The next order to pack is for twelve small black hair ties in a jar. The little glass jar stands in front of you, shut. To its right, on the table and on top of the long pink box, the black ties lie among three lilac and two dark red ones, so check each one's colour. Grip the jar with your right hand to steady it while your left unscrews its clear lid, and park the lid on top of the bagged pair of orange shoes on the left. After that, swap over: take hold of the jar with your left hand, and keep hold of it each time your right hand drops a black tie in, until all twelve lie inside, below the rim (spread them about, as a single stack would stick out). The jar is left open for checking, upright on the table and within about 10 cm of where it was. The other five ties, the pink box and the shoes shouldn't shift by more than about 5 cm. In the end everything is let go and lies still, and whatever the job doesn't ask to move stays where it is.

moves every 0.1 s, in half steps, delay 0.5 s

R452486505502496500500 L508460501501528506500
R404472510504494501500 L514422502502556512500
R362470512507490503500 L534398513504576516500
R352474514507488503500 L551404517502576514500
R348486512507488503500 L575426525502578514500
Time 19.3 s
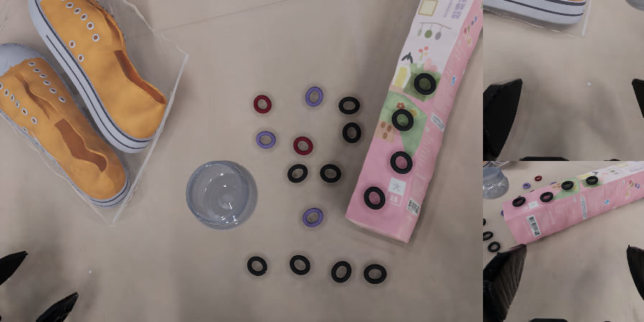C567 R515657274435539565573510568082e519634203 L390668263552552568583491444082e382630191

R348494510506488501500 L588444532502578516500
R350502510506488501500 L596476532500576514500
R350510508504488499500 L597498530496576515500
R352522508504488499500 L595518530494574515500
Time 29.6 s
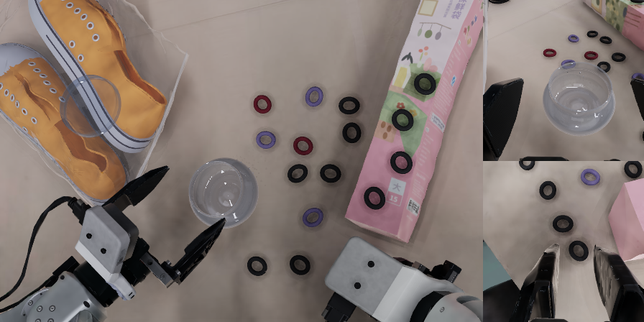C567 R479669262447578534558504582028e520634206 L436661281566530569573500431081e371625230

hold
hold
hold
R498528502 L512534510
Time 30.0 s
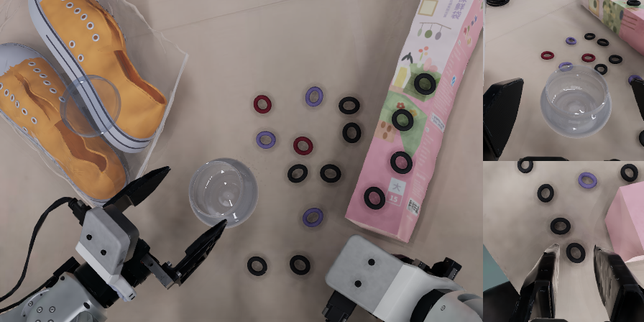C567 R479668262447577535558503582028e520633206 L436660281566530569572500431081e371625230

R499556506 L521564521
R499562504 L520572523
R500550502 L507562519
R500526498500498500482 L504534512
R500512498500498500482 L503518508
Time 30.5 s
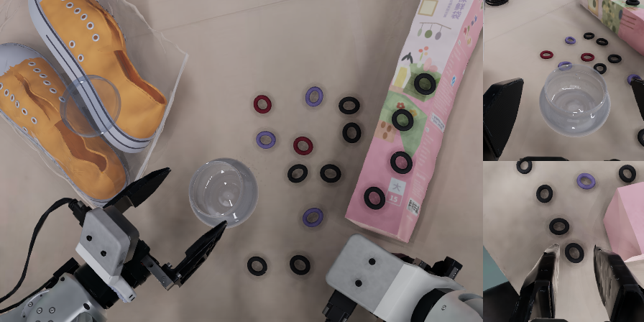C567 R479668263447577535558502582028e520634206 L437661281567529568572499430081e371626230

R487458506500498502489 L501508504500500500479
R473410512500498502494 L503502504500500500479
R438398529503496506494 L503500504500500500486
R411418537501494508494 L503502504500500500486
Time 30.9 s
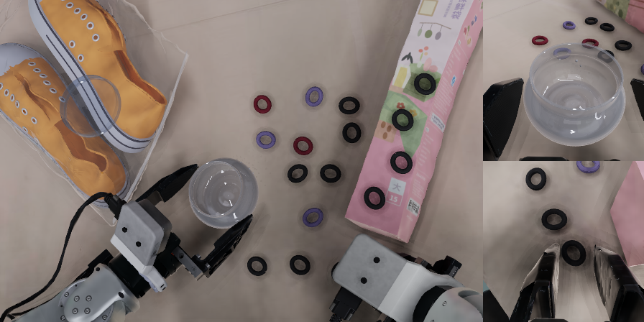C567 R479676264447577535558503581025e519635206 L440671284567530568572499430081e376634230

R394462546497494508504 L503502504500500500486
R388490549495494505500
R389522553495496505500
R387532559498496502500
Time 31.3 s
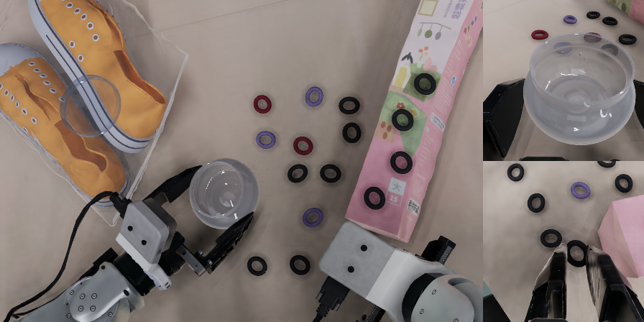C567 R476667267446575537557500582016e518636212 L440673284567530568572499430075e377636230

R406546558502496502500
R418550550504496501500e451500527
R454538531
R476516514
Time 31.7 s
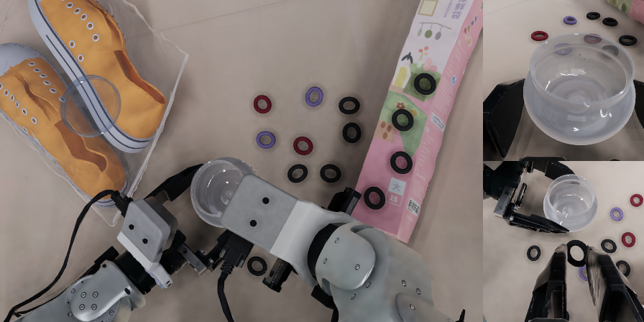C567 R456657277438570536552502585016e507640232 L441673284567530568572499430075e377636231

R488500500
R490494499
R490494499
R490494499
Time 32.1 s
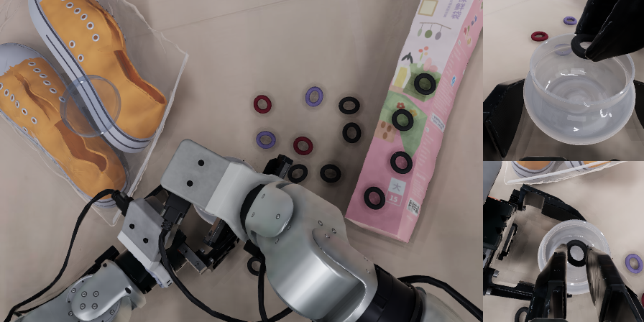C567 R441664286437569535551503586016e496641239 L441673284567530568572499430075e377636231

R494496499
R496498499
hold
hold
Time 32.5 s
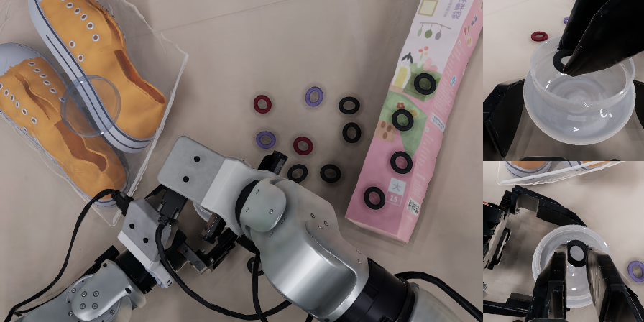C567 R439666287437569536551503586016e495641240 L441673284567530568572499430075e377636231

hold
hold
R500496500500500500514
R500494500500500500511
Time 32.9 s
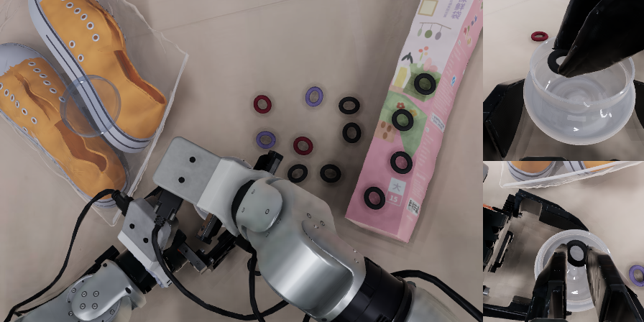C567 R439665287436569535550502586016e495641240 L441673284567530568572499430075e377636231

R544474508485512484507
R587456515473524466500
R618484517463532453500
R622530506454534450500
R580566494458530462500
R539576488465524471500
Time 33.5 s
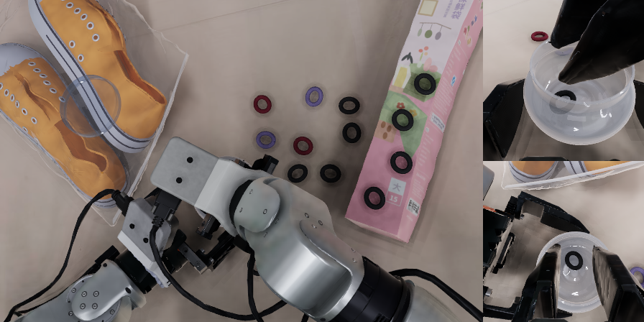C567 R439664287437569535551502586026e495639242 L441673284567530568572499430075e377636231

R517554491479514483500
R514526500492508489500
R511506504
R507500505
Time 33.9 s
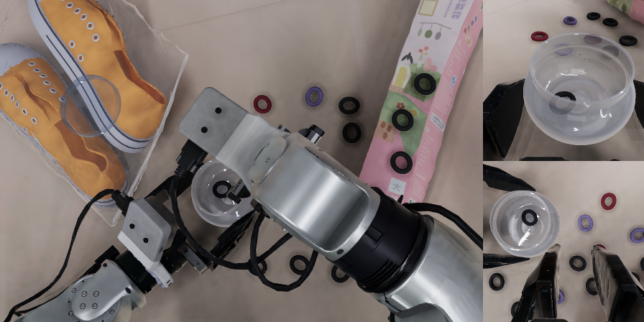C567 R457662292464588531565500576026e498627251 L441673284567530568572499430075e377636231

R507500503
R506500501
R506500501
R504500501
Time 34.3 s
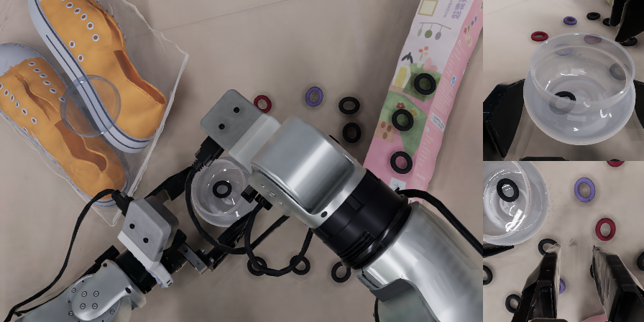C567 R459670290475594522570502571026e495626253 L441673284567530568572499430075e377636231

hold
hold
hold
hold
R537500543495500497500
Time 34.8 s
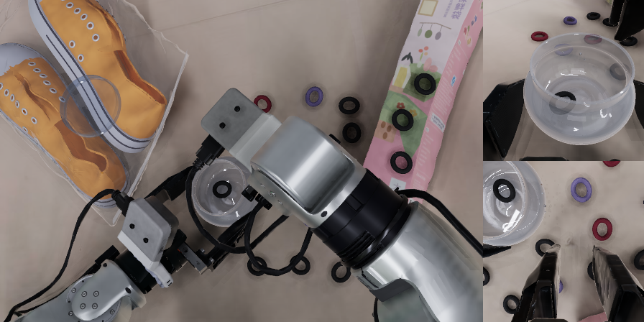C567 R460670290476594522571502571026e496625253 L441673284567530568572499430075e377636231

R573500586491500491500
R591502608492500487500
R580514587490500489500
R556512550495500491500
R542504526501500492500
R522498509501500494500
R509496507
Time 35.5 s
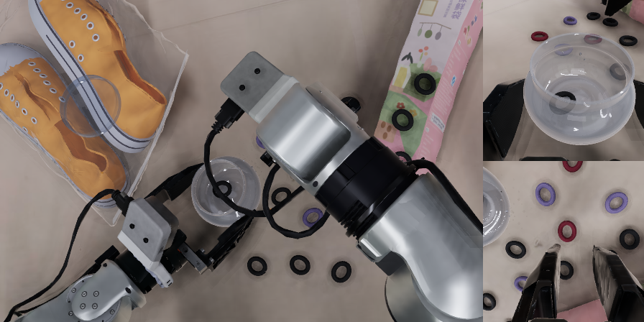C567 R466668299477595519571503570026e496617256 L441673284567530568572499430075e377636231

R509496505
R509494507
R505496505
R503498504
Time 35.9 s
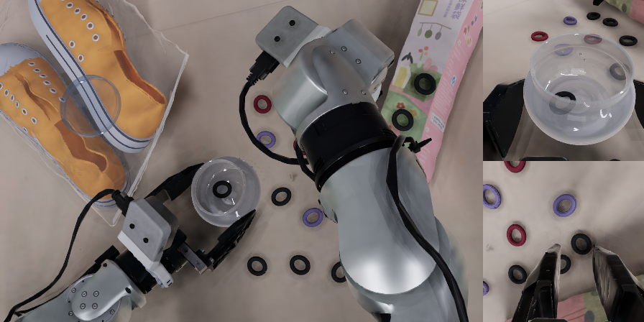C567 R473671307479597515571504570026e489612259 L441673284567530568572499430075e377636231

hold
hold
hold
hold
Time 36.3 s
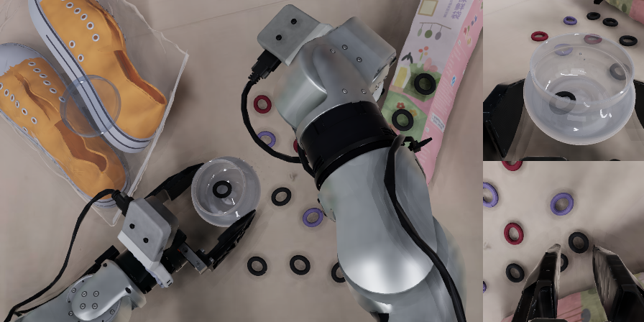C567 R474670307481597515571503570026e489612259 L441673284567530568572499430075e377636231

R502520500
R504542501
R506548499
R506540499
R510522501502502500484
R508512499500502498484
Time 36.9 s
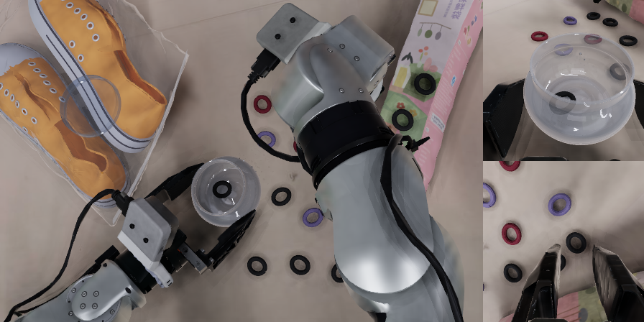C567 R474670308481597516571502570026e488612259 L441673284567530568572499430075e377636231

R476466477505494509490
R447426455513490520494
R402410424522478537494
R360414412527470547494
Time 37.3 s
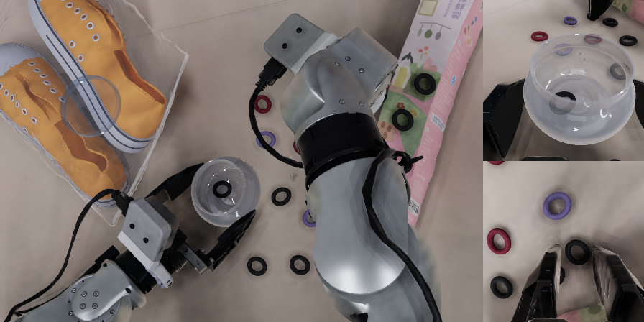C567 R474677308481597516571502570024e486615259 L441673284567530568572499430075e377636231

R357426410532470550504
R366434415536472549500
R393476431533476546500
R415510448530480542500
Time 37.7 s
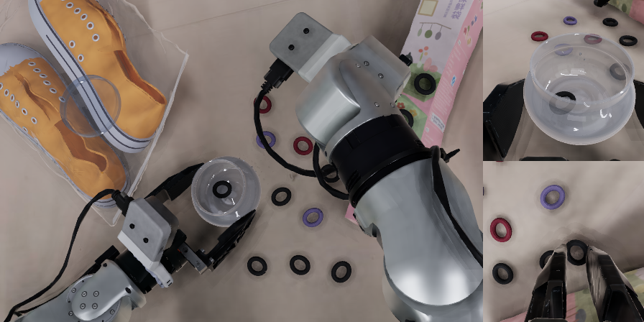C567 R473671305477595522570500571017e496615257 L441673284567530568572499430075e377636231

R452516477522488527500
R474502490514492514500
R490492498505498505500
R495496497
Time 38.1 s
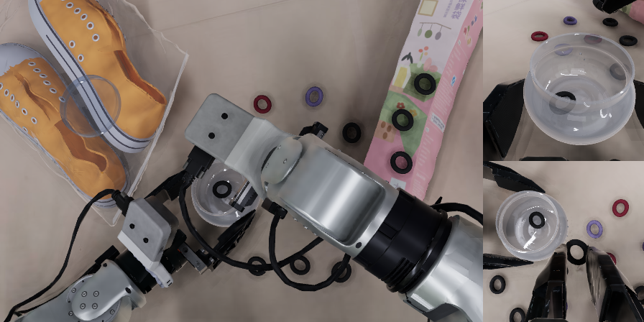C567 R451662289449581530556505583017e504625249 L441673284567530568572499430075e377636231

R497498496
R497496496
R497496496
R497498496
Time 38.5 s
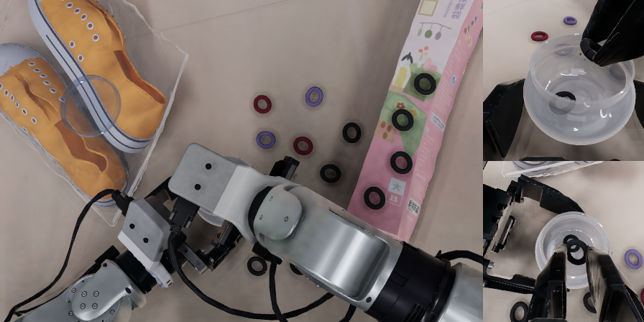C567 R443664285437569535550502587017e506632243 L441673284567530568572499430075e377636231

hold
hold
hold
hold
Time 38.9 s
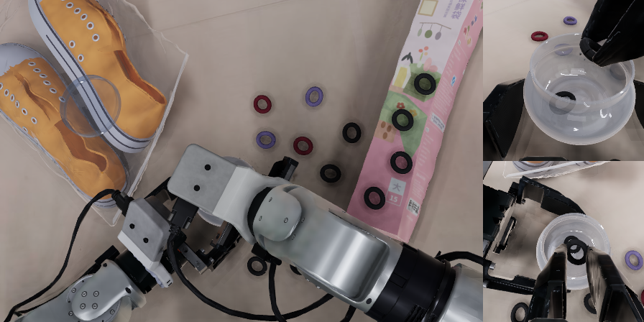C567 R443664285436569535550502587017e506632243 L441673284567530568572499430075e377636231

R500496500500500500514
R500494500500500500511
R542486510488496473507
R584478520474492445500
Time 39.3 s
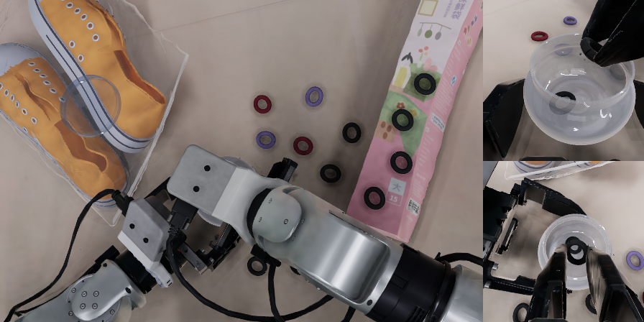C567 R442664285436568535550503587017e506633243 L441673284567530568572499430075e377636231

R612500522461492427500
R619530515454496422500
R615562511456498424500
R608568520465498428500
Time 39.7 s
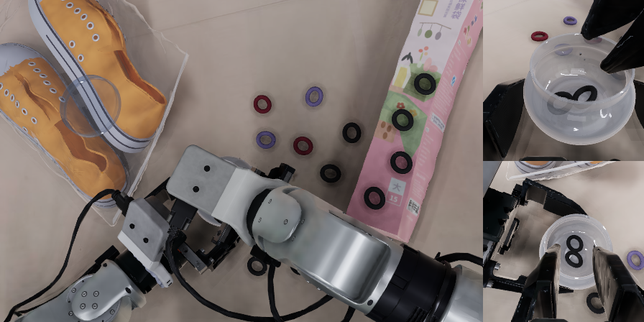C567 R443663285437570534550502587027e505630244 L441673284567530568572499430075e377636231

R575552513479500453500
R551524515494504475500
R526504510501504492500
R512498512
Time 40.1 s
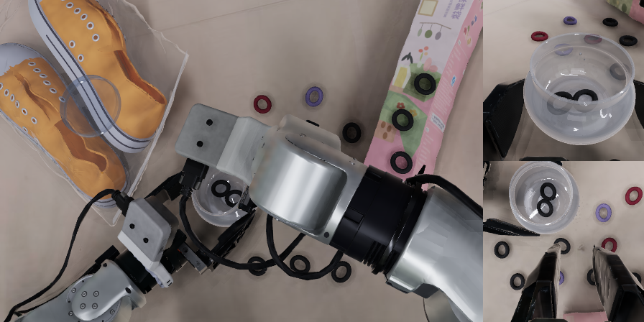C567 R458662288467593514543502590027e502615255 L441673284567530568572499430075e377636231

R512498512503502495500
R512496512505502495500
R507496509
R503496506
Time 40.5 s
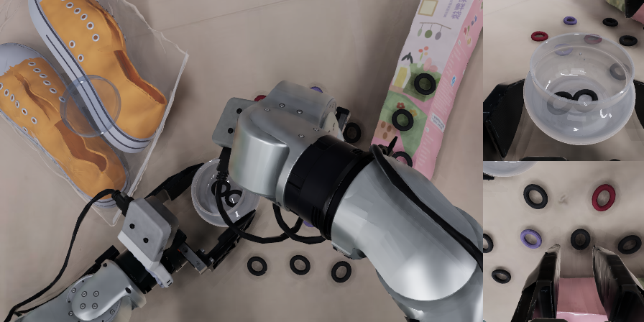C567 R467670289491600500542504591027e495610258 L441673284567530568572499430075e377636231

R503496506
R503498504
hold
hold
